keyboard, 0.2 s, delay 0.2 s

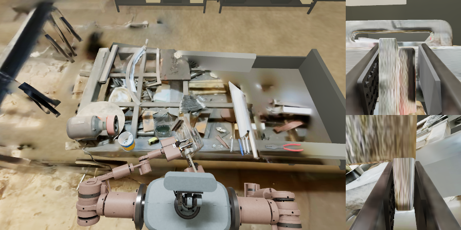R 94 1298 470, -34 0 94, 82 48 30, 12. L 98 1145 517, 94 1 35, 35 0 -94, 27. Camera 1318, -1 84 54, 100 1 0

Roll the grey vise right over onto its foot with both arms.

R> a9 r1 s1 k1 q1 j1 x12 L> a6 f1 w1 k1 q1 j1 x27
